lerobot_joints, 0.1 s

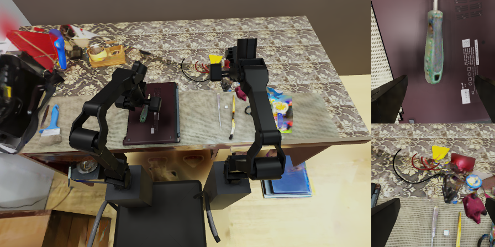R joints 0 71 73 -44 -1 -1, 354 -229 261, 74 2 -68, 2 -100 -1, 86. L joints -16 93 72 -64 -1 -6, 291 148 99, 9 -1 -100, -18 -98 0, 70. Camera -191 -30 845, 48 -2 -88, -5 -100 -1
{"right_j1.pos": -0.1, "right_j2.pos": 71.2, "right_j3.pos": 73.2, "right_j4.pos": -44.5, "right_j5.pos": -1.1, "right_j6.pos": -0.6, "right_grip.pos": 100, "left_j1.pos": -16.0, "left_j2.pos": 92.5, "left_j3.pos": 71.6, "left_j4.pos": -63.9, "left_j5.pos": -0.8, "left_j6.pos": -5.9, "left_grip.pos": 82}

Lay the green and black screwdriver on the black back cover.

{"right_j1.pos": -0.1, "right_j2.pos": 71.2, "right_j3.pos": 73.2, "right_j4.pos": -44.5, "right_j5.pos": -1.1, "right_j6.pos": -0.6, "right_grip.pos": 100, "left_j1.pos": -22.1, "left_j2.pos": 93.6, "left_j3.pos": 79.8, "left_j4.pos": -69.4, "left_j5.pos": -0.6, "left_j6.pos": -17.8, "left_grip.pos": 97}
